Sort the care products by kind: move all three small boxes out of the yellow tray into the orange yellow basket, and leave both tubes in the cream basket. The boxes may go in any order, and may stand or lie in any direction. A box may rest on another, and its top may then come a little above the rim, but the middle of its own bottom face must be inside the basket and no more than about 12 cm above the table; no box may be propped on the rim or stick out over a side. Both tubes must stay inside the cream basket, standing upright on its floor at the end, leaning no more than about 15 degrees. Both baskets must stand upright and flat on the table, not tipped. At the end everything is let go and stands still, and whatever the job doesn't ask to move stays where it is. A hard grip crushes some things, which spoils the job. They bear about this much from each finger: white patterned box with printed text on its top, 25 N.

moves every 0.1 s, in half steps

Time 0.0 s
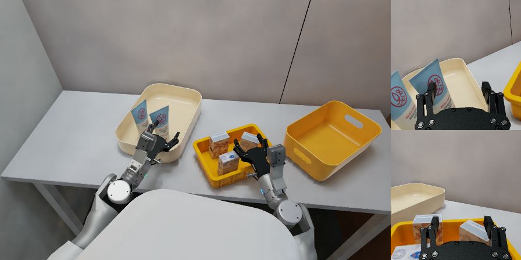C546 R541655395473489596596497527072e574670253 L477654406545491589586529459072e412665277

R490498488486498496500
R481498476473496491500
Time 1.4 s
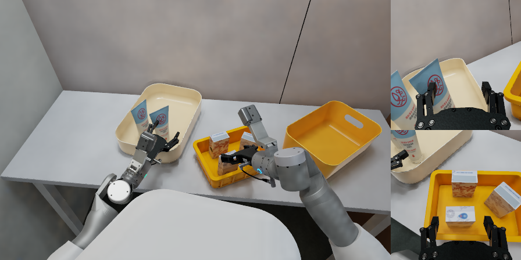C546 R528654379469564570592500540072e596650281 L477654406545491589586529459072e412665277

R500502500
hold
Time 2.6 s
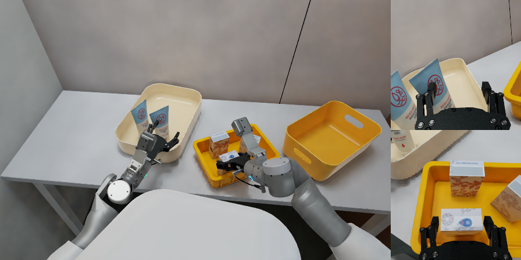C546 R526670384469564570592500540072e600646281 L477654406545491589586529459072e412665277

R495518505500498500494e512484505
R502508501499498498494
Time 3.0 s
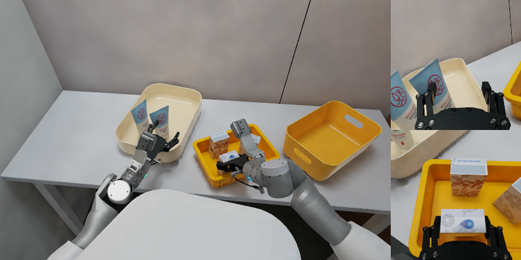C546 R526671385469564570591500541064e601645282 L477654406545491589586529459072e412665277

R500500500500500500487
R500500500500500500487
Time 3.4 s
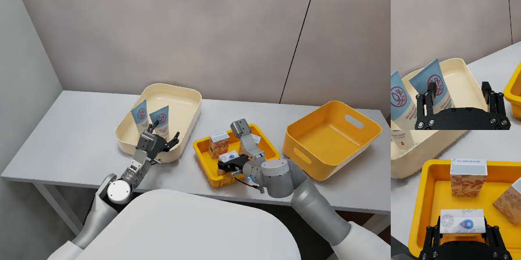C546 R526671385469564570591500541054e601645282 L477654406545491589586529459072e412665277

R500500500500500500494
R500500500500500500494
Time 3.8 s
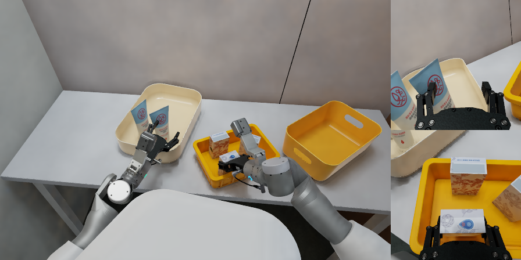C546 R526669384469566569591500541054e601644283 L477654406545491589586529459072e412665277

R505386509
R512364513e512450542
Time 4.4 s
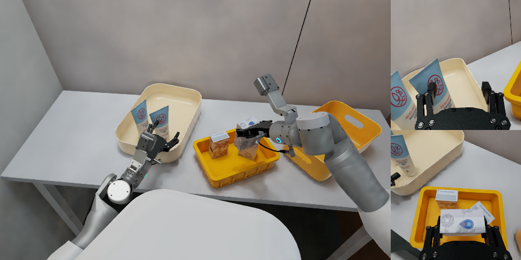C546 R538638389466564569590500544054e607631289 L477654406545491589586529459072e412665277

R631472553500502500500e550424470
R635486554
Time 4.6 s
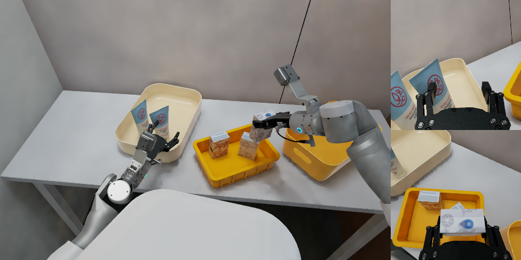C546 R553635396466564569590500544054e613621285 L477654406545491589586529459072e412665277

R635498552
R630498551500500500500
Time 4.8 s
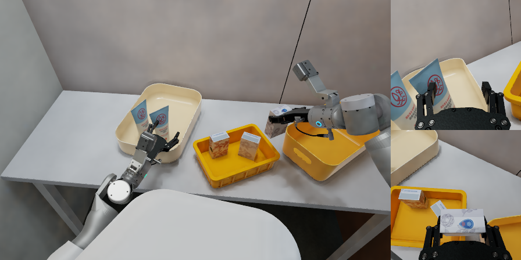C546 R563635399466564569590500544054e615618284 L477654406545491589586529459072e412665277

R633500552
R632504550
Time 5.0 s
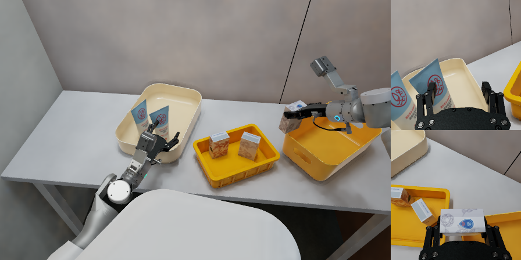C546 R580636406466564568589500545055e615613284 L477654406545491589586529459072e412665277

R628512550
R622518549
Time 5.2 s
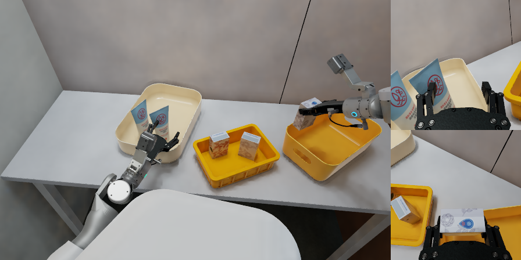C546 R589637409466564569589500545055e615611286 L477654406545491589586529459072e412665277

R592522539
R568520529500500500500
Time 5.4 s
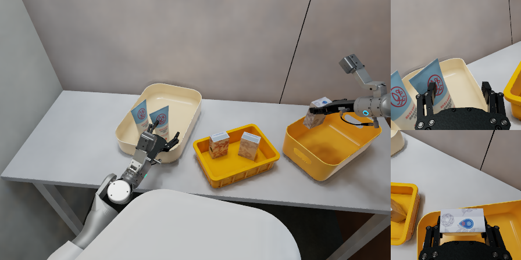C546 R600640413466564569590500544055e613610289 L477654406545491589586529459072e412665277

R531510516
R510500507
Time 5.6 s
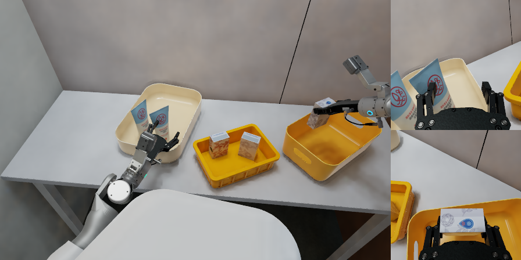C546 R604641415466565568589500545055e612609292 L477654406545491589586529459072e412665277

R497494503
R496496501
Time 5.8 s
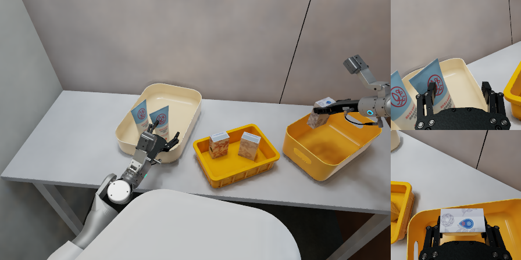C546 R604641415466565568589500545055e612609292 L477654406545491589586529459072e412665277

R496496501
R496498501
R498498501
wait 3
R500528500
R500560500
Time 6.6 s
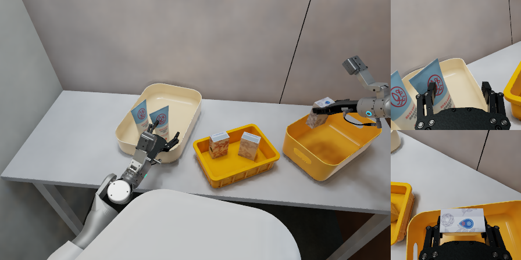C546 R604644416466564569589499545055e612610291 L477654406545491589586529459072e412665277

R501600498
R501616498
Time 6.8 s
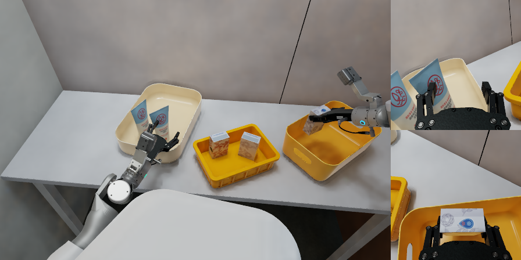C546 R604653416466564569589499545055e611614291 L477654406545491589586529459072e412665277

R501610496
R503594495
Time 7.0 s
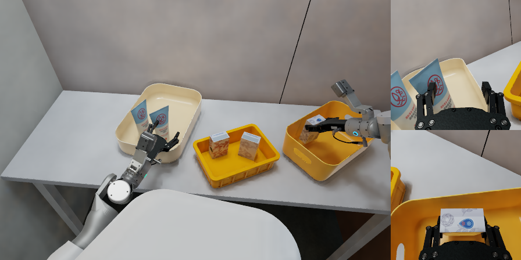C546 R603663416465564569589499545055e610617291 L477654406545491589586529459072e412665277

R503564497
R503544497
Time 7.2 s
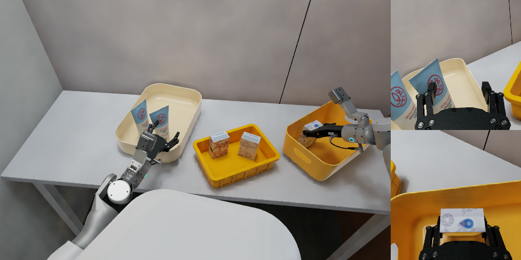C546 R603668416465564569589499545055e610619292 L477654406545491589586529459072e412665277

R504522499498502501518
R503512497498502501518
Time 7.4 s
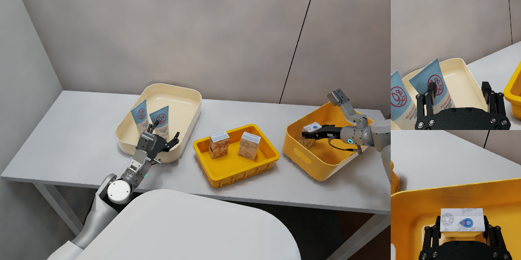C546 R603670416466564569589500545064e609620292 L477654406545491589586529459072e412665277

R503506497500500500513
R503506497
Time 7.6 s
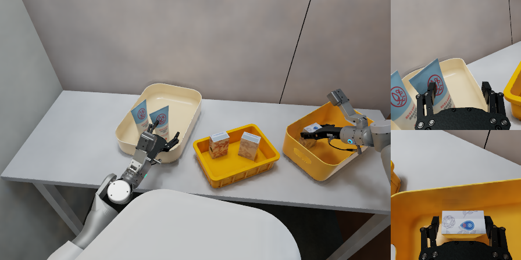C546 R603670416465564569589500545071e609620292 L477654406545491589586529459072e412665277

R505506496
R505508496
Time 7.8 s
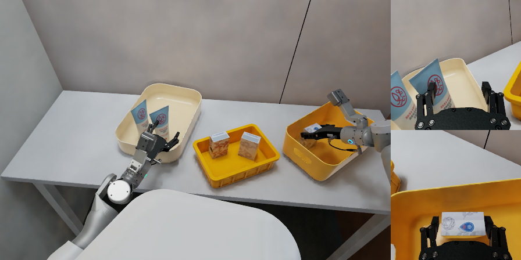C546 R603670416465564569589500545072e609620292 L477654406545491589586529459072e412665277

R503506497
R504504499
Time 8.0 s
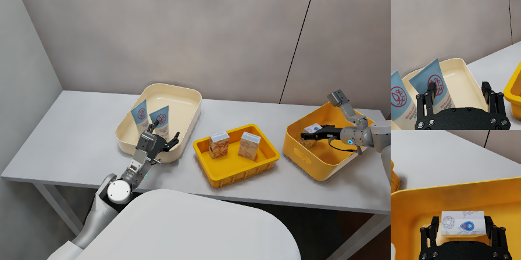C546 R604671416465564569589500545072e609620292 L477654406545491589586529459072e412665277

hold
hold
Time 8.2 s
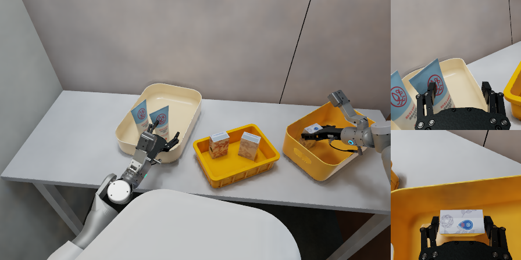C546 R604671415466564569589500545072e609620292 L477654406545491589586529459072e412665277

hold
hold
R498474501
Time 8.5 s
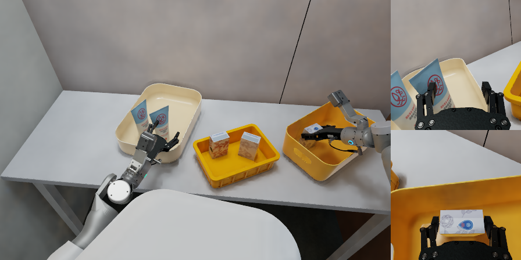C546 R604670415466564568589500545072e609620292 L477654406545491589586529459072e412665277

R498450501498502501500
R490416501
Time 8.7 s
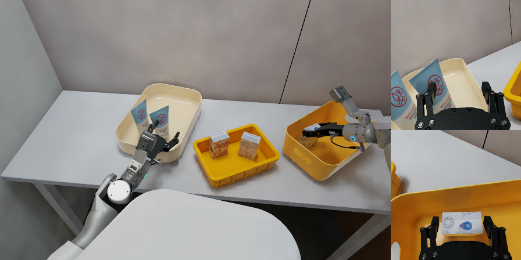C546 R604665415466565568590501544072e610618291 L477654406545491589586529459072e412665277

R481398499500502500500
R440408492501502498500
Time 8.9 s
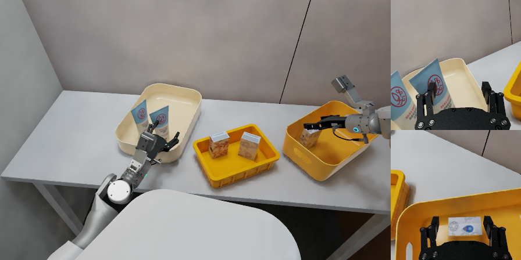C546 R601656415468566568590501543072e612615290 L477654406545491589586529459072e412665277

R403430486499502498500
R374464479
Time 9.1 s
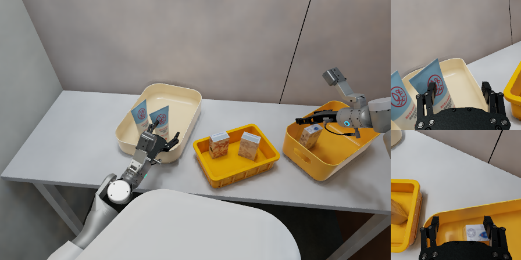C546 R593651413469566568591500542072e613614288 L477654406545491589586529459072e412665277

R373482477499500498500
R372498473498502499500
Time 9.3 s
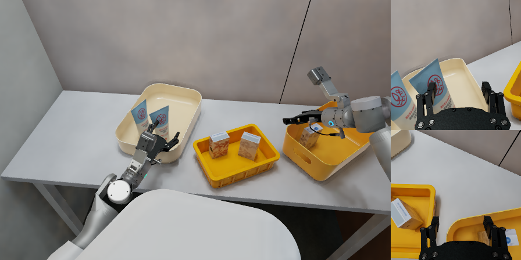C546 R582649412470567568591500540072e613616288 L477654406545491589586529459072e412665277

R366498475498500499500
R368500474498500499500
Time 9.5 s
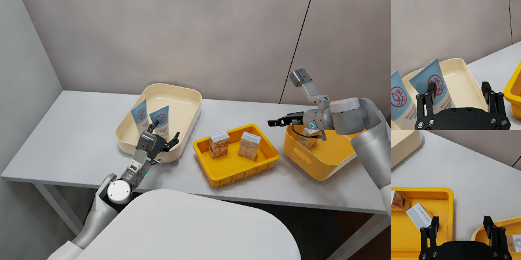C546 R566649409472568567592499539072e610621290 L477654406545491589586529459072e412665277

R366498475498500501500
R367504477498500501500
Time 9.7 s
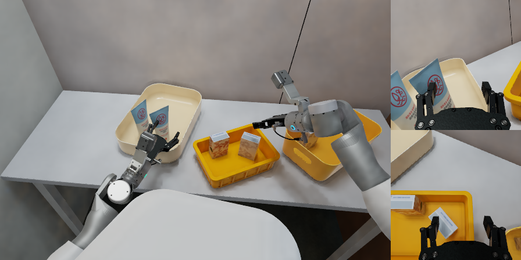C546 R553649406473569567593499538072e605627293 L477654406545491589586529459072e412665277

R369508476498500501500
R373516475496500501500
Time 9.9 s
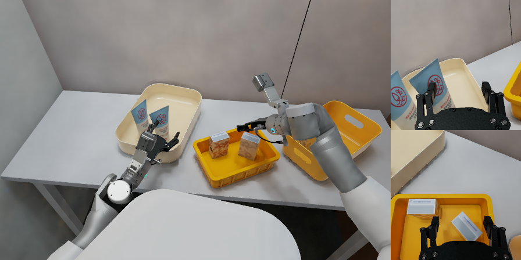C546 R543650405474570567593499537072e600631297 L477654406545491589586529459072e412665277

R377522476e449524535
R402526482e472500525
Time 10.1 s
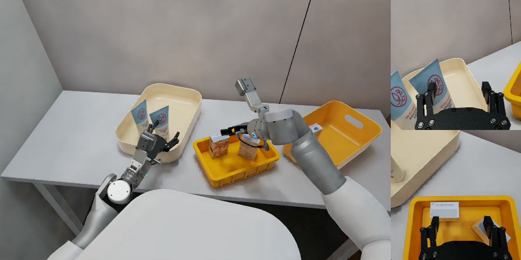C546 R531652402473570566593501537072e594635300 L477654406545491589586529459072e412665277

R432526486499500496500
R464514491
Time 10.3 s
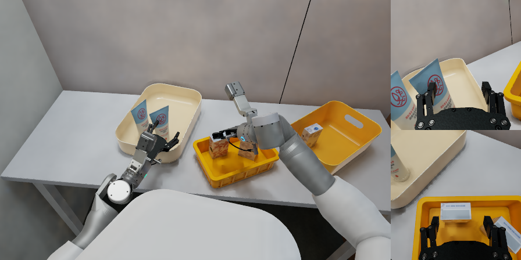C546 R523655401474571566593500536072e592635302 L477654406545491589586529459072e412665277

R482504497e499494504
Re506490500
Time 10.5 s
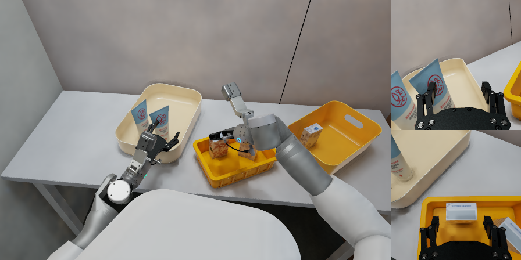C546 R522656401474571566593500537072e591635303 L477654406545491589586529459072e412665277

hold
hold
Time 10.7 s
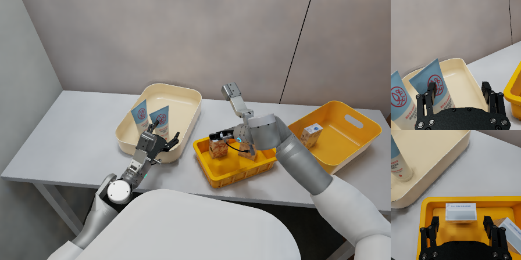C546 R522656401474571566593500537072e592634303 L477654406545491589586529459072e412665277

hold
R500520506
R498540515
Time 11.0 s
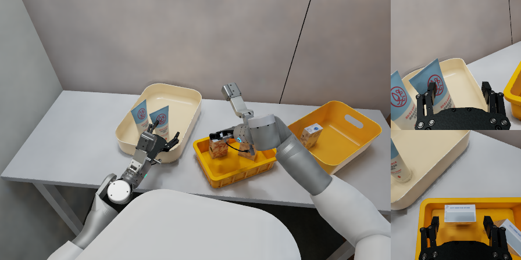C546 R522657402474570566593500537072e592634303 L477654406545491589586529459072e412665277

R494552514e507490502
R491550513e505486505
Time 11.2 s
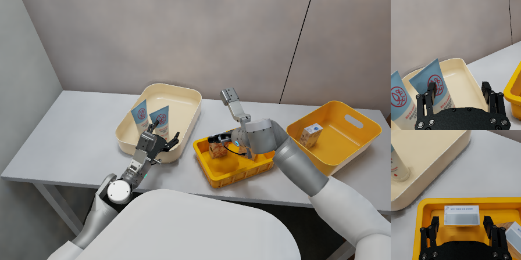C546 R521662403474571566593501537072e592634303 L477654406545491589586529459072e412665277

R498540515
R497538513
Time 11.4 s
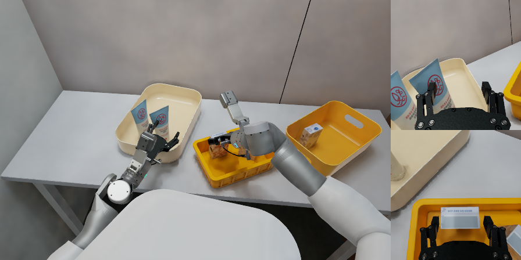C546 R521666405474571566593500537072e592633303 L477654406545491589586529459072e412665277

R493530510
R491530507
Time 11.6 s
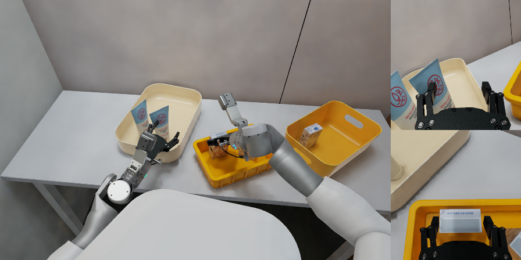C546 R521669406474571566593500537072e591634303 L477654406545491589586529459072e412665277

R495518504500498500494
R496510499500498500494e505488503
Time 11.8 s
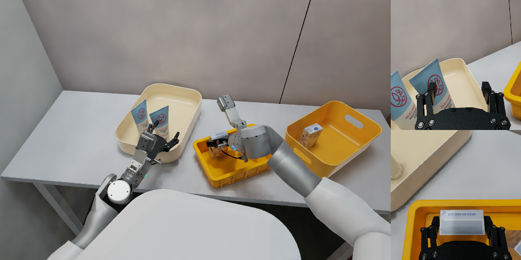C546 R520671406474571566593500537069e591634304 L477654406545491589586529459072e412665277

R500502500500500500487e507488502
R502500501500500500487
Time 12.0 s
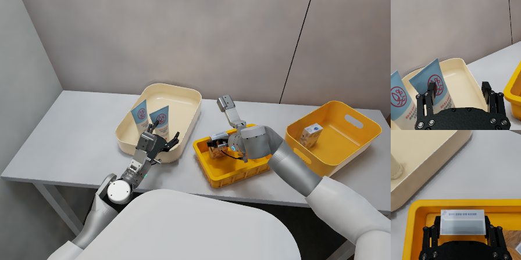C546 R520671407474571566593500537062e591633304 L477654406545491589586529459072e412665277

R500500500500500500487
R500500500500500500487
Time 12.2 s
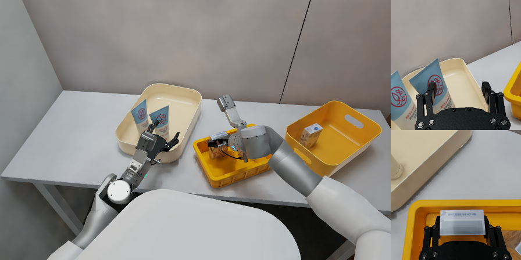C546 R520671407473571566593500537060e592633304 L477654406545491589586529459072e412665277

R500500500500500500494
R500500500500500500494
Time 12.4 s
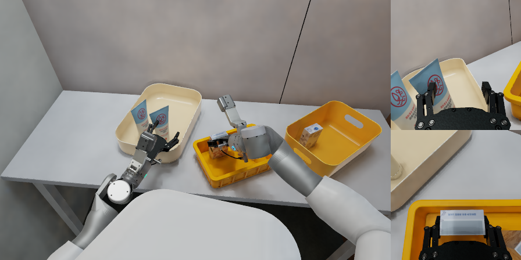C546 R520671407474571566593500537060e592633304 L477654406545491589586529459072e412665277

R500500500500500500494
R500466500500500500504
